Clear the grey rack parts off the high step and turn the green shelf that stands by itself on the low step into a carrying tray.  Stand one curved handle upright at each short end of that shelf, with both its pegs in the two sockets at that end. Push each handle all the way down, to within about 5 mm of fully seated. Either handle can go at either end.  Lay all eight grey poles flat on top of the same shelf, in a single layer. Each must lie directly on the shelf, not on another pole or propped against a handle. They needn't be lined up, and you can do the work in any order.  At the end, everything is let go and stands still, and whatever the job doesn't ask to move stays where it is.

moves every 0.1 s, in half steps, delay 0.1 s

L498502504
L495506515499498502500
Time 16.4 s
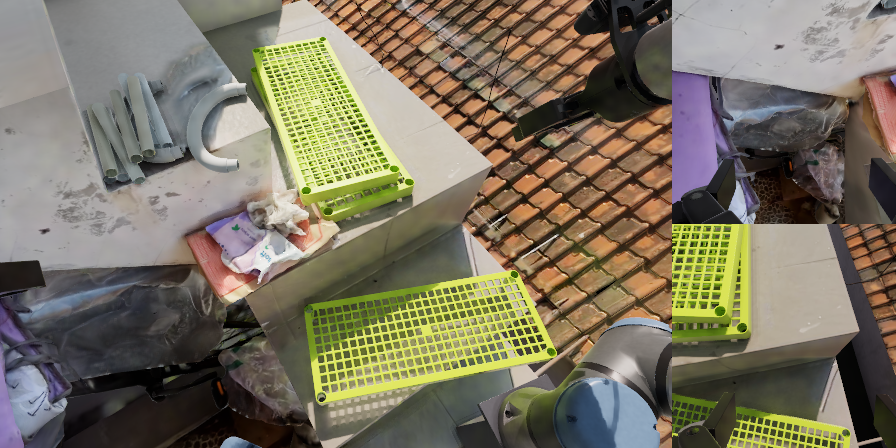C558 R576600354483588544594501534088 L405599291481587546594502535088

L488512532499496506500
L487516552500492509500
L490520569503490513500
L499522587504488513500
L510522601511486514500
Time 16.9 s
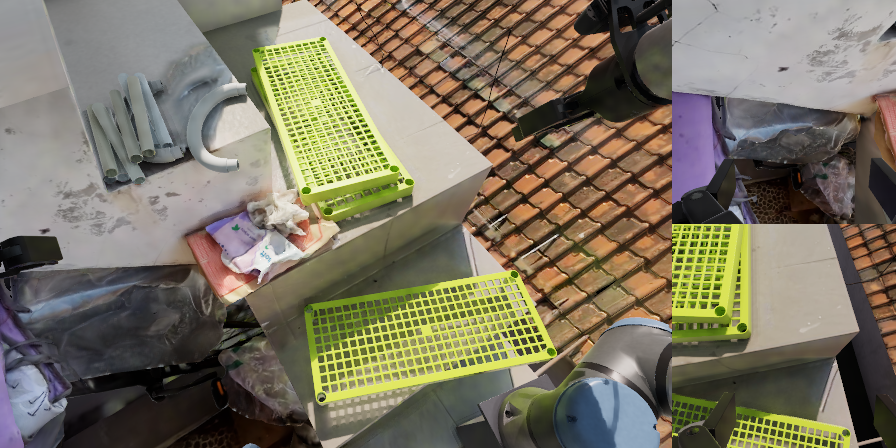C558 R576600354483588544594501534088 L403602303472585545591508541088

L527518612517484515500
L546516614522484513500
L563512612526486511500
L572510601530486506500
L578508586531488504500
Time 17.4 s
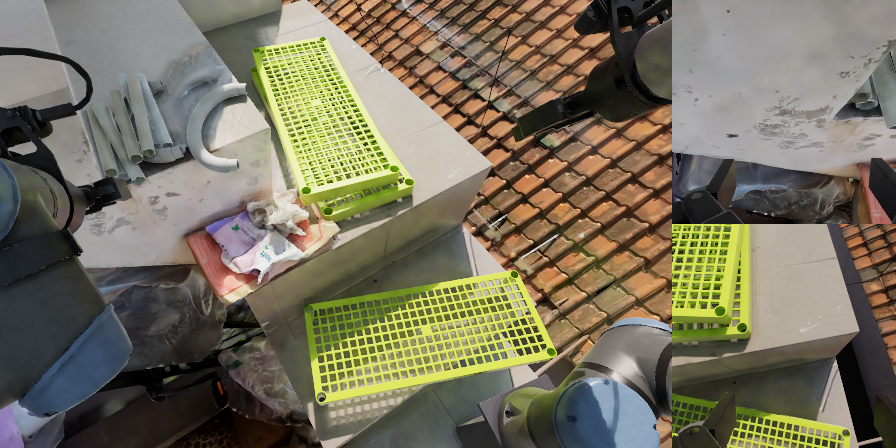C558 R576600354483588544594501534088 L413605328458572555585509553088

L575506569529490501500
L563504549521494499500
L541502530514496498500
L519502512
L504502502
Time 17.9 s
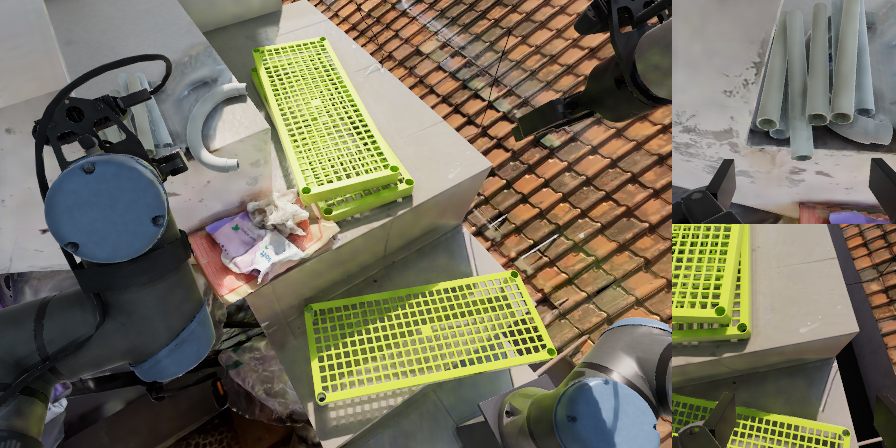C558 R576600354483588544594501534088 L425606339455563564582500558088

L500500500
hold
hold
hold
L494506508495500497460
L489512517491500496460
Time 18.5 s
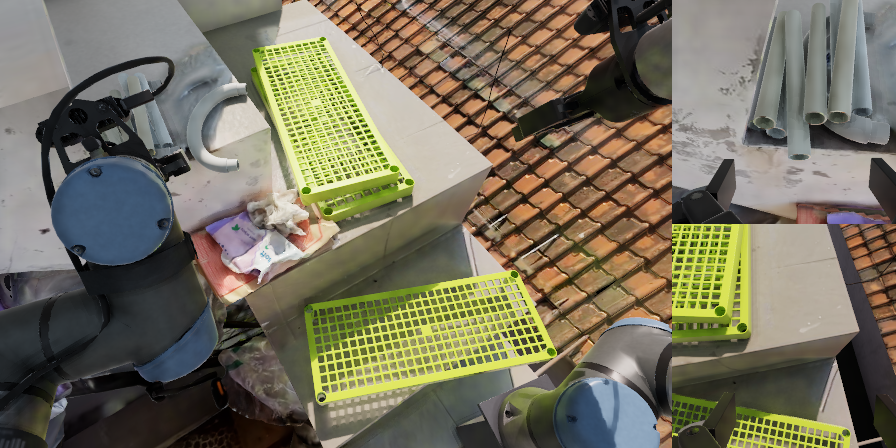C558 R576600354483588544594501534088 L425606339455563563582500558087

L490512515494500495460
L494508508496500498471
L496506504500500500488
L494512508500500500493
L492516512
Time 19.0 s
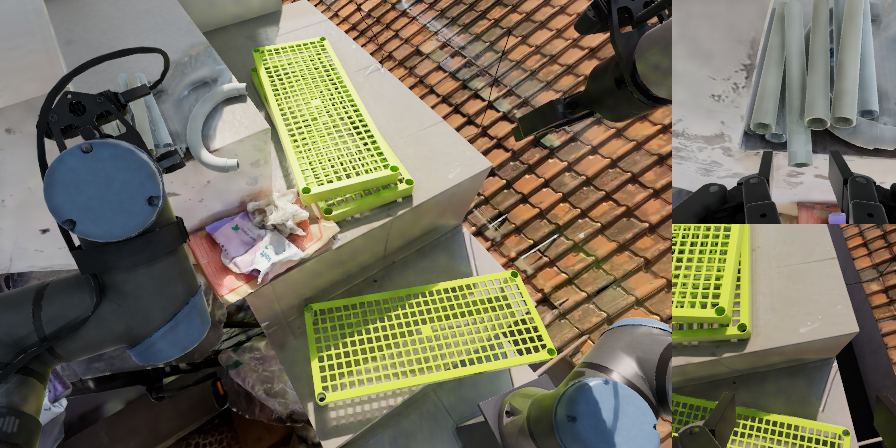C558 R576600354483588544594501534088 L424608341456566561582500558040

L492520512
L493518510
L494516508
L493514505
L496512504
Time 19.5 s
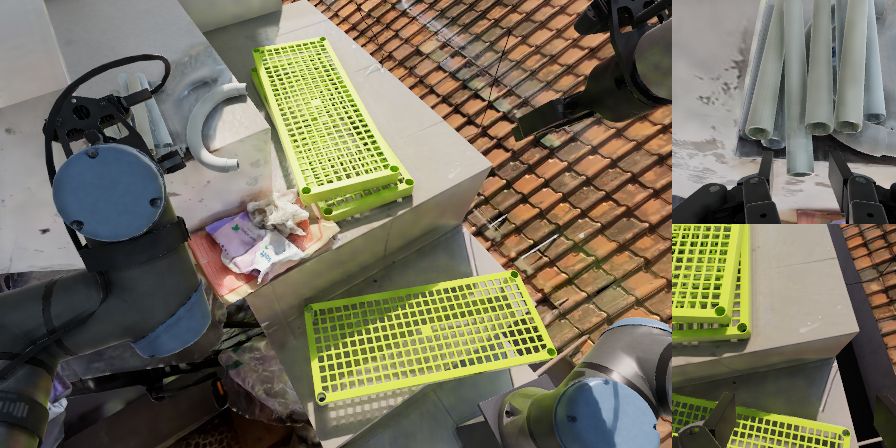C558 R576600354483588544594501534088 L422612343457566561582500558040

L496510504
L498508504500500500461
L499504502500500500461
L498502499500500500462
L499502497498500499480
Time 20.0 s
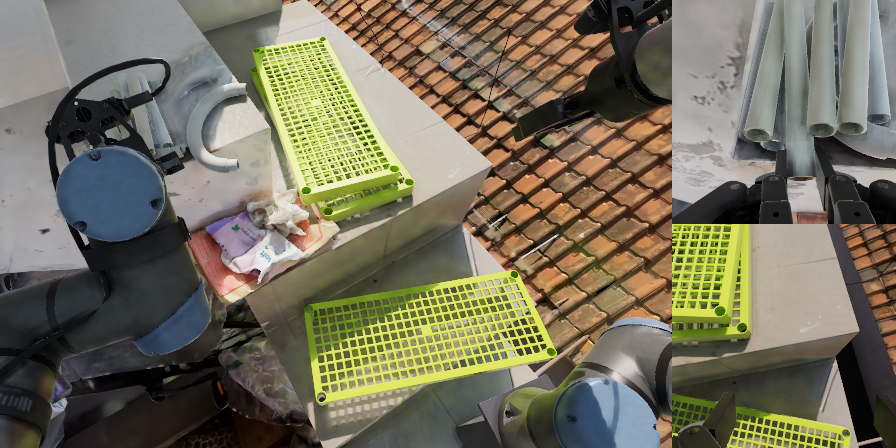C558 R576600354483588544594501534088 L422613344457566562582500558019

L501502498498500499482
L501502498498500499482
L500500500500500500482
hold
hold
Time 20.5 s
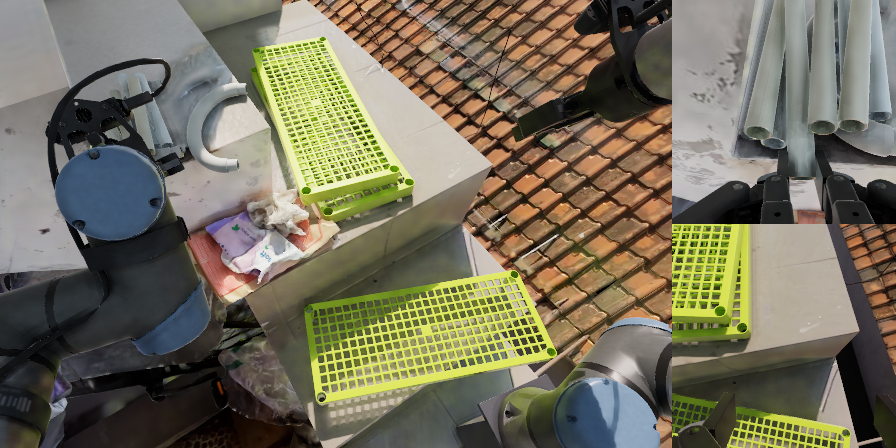C558 R576600354483588544594501534088 L422613344457566561582500558019

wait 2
L500490496
L500478491
L499472488
L499470488
L500470487
L502470487
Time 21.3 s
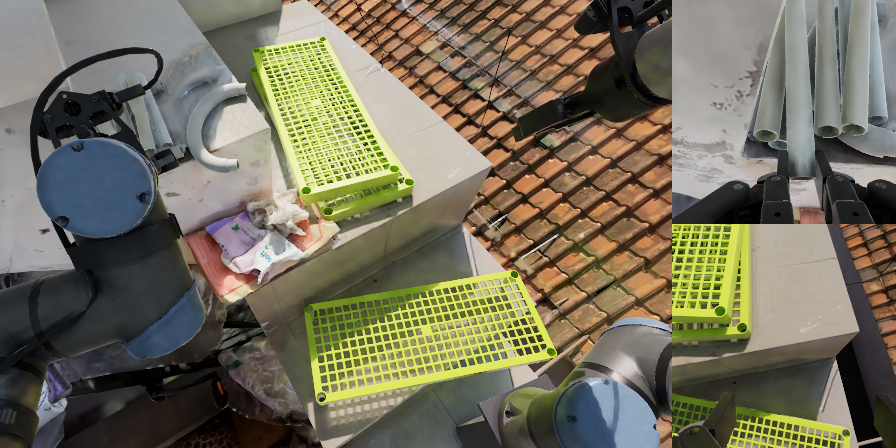C558 R576600354483588544594501534088 L422608342457567561582500558019

L502482492
L501492498
hold
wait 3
L525494504505504503490
L591480505515516510490
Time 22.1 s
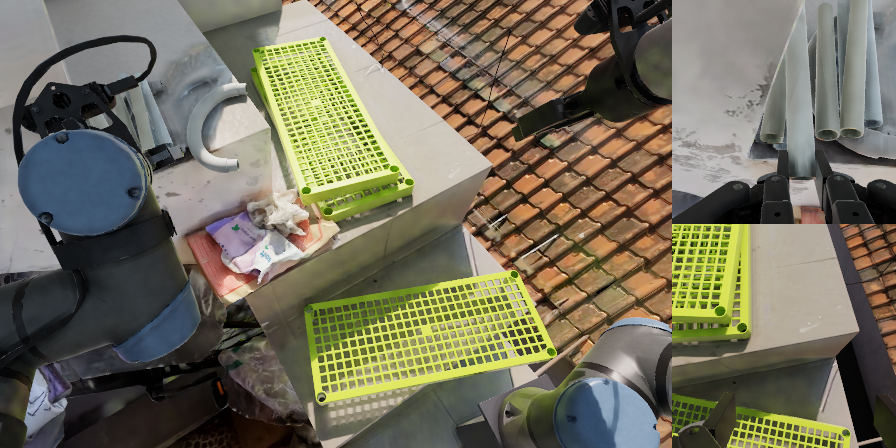C558 R576600354483588544594501534088 L422605341457566562582500557019

L670466500527532513490
L717456481536542513490
L708456465536540509490
L648468462526528506490
L569486479513512502490
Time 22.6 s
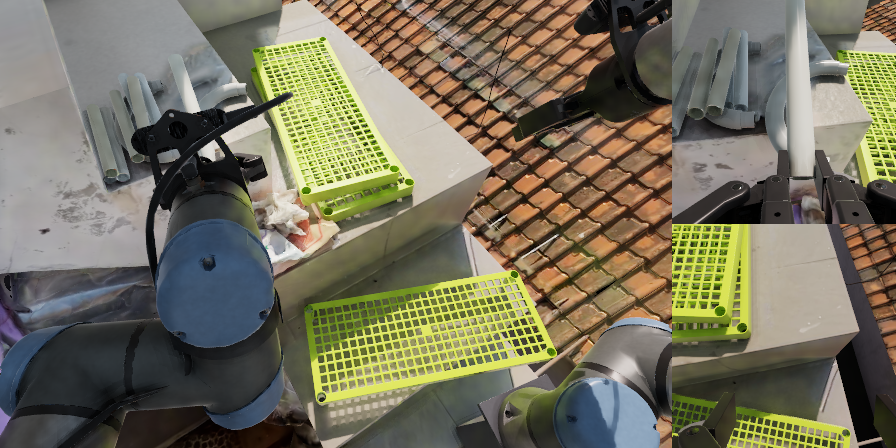C558 R576600354483588544594501534088 L463596337472545585594497533019

L517498493
hold
hold
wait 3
L530528504496508498490
L608592507491524496490
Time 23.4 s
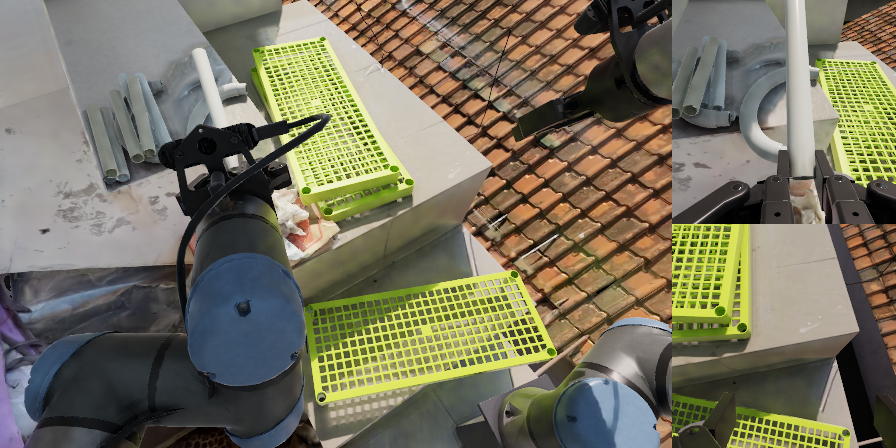C558 R576600354483588544594501534088 L466596336473544586595496532019

L711674494483542489490
L669638488486532493490
L696660453482538491490
L709676412479544492490
L686658419481540493490
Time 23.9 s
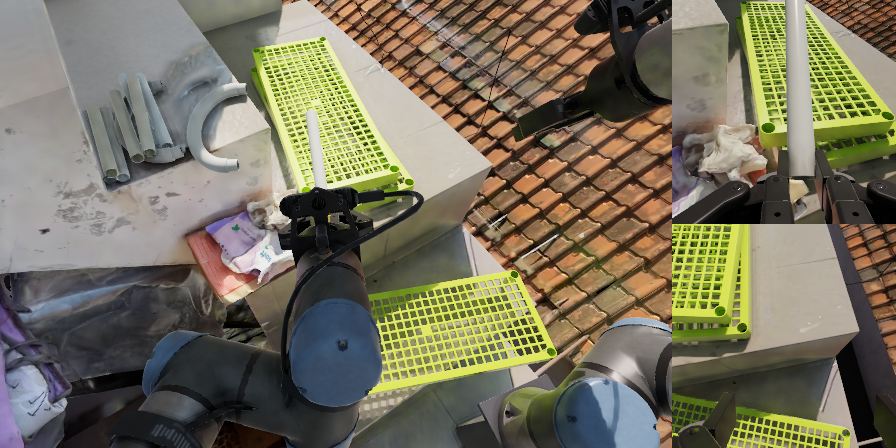C558 R576600354483588544594501534088 L510633329503556583600491502019

L635622413484530496490
L588582432489520499490
L574570441492518498490
L518516487
hold
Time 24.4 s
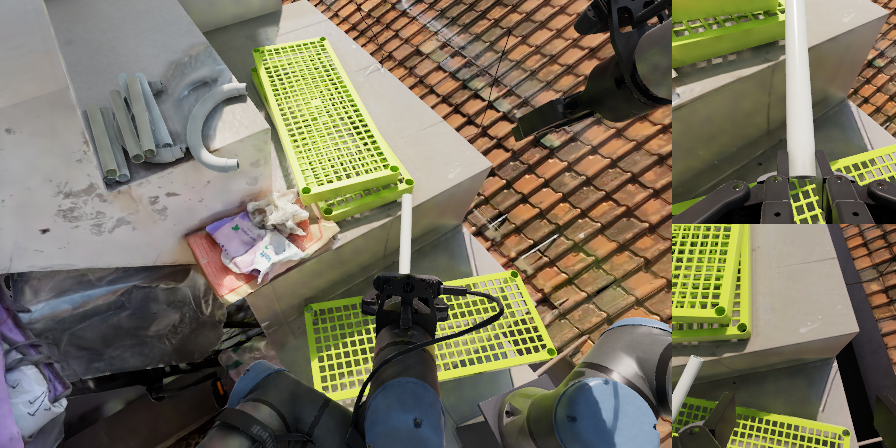C558 R576600354483588544594501534088 L530651316517562577598489486019

hold
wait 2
L508524493495498502490
L529586474485492504490
L552666441472486506490
L559720409469480513490
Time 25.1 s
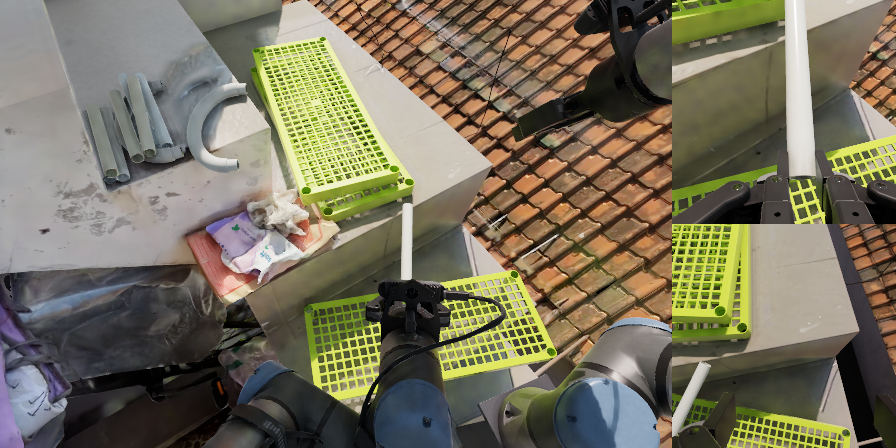C558 R576600354483588544594501534088 L534665311513569572599490492019

L547728387471480517490
L527698388481482520490
L512632419488490514490
L503560459496496509490
L501514489
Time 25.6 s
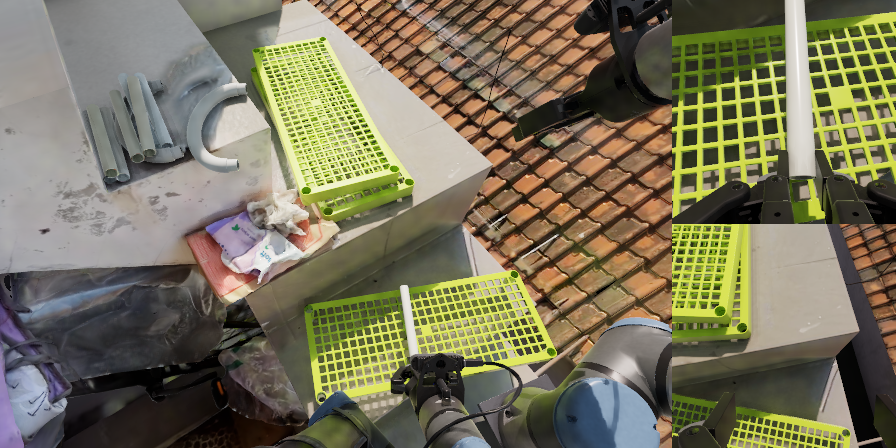C558 R576600354483588544594501534088 L541703291496579561600502503019

hold
hold
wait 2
L500508500
L501518503503500499490
L501526503
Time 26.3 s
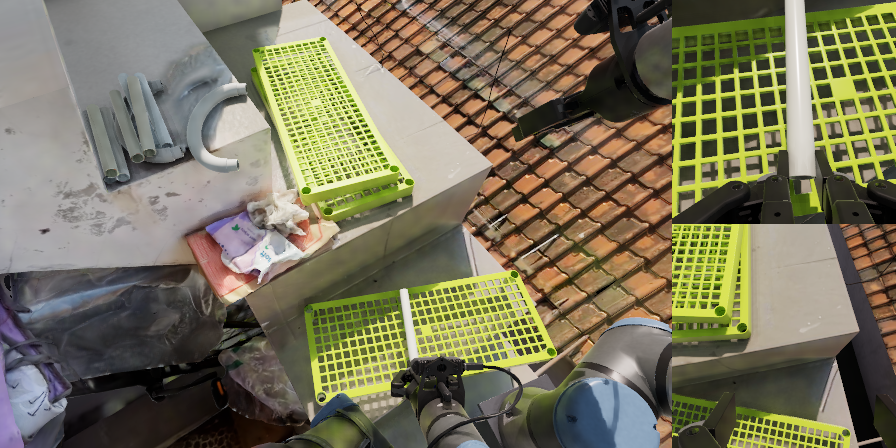C558 R576600354483588544594501534088 L541705291496579562600502504019

L499526502
L497516501
L499512502
L499512502502500501490
L499514502
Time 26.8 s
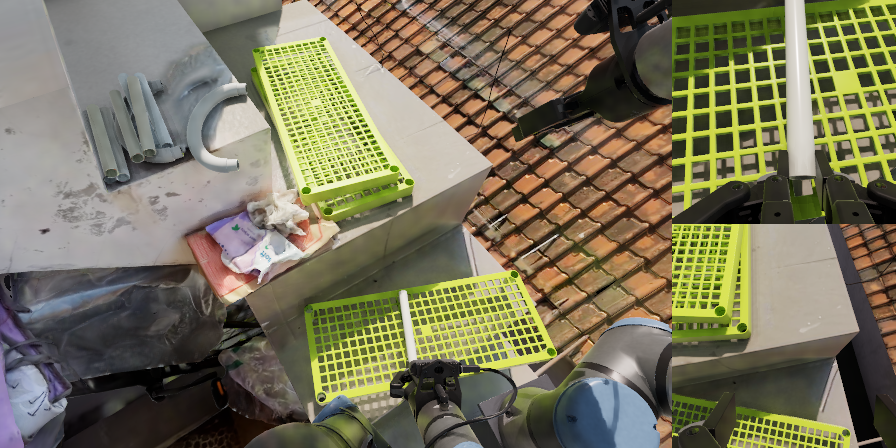C558 R576600354483588544594501534088 L541709292496578562600502504019

L499512502
L500506500500500500517
L500504500500500500517
L500500500500500500517
L500500500500500500509
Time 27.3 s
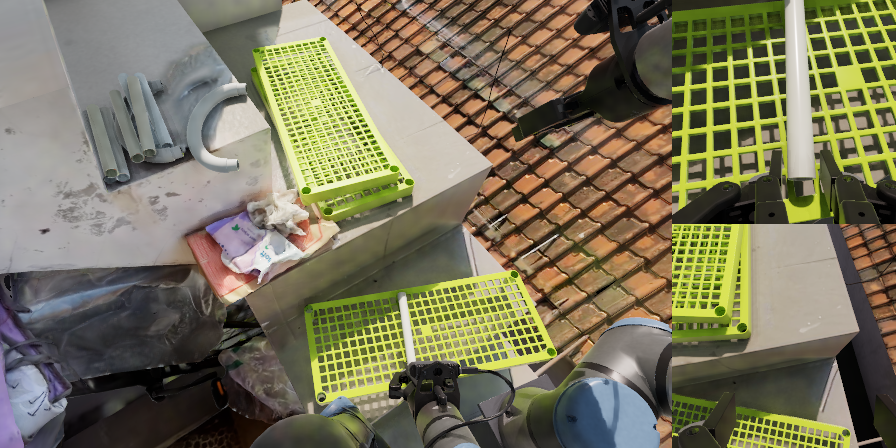C558 R576600354483588544594501534088 L541710292496578563600502504036

hold
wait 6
L500488500
L500476500
L500466500
L500468500
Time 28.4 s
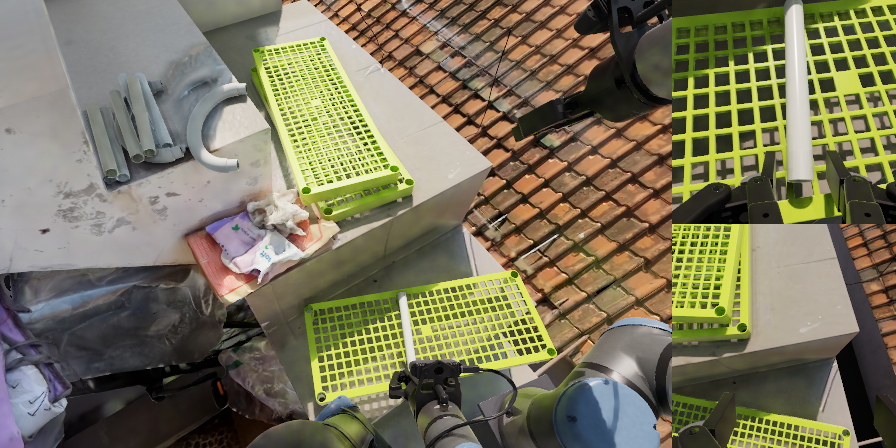C558 R576600354483588544594501534088 L541707292496578563600502504036

L498476499
L498488499
hold
hold
hold
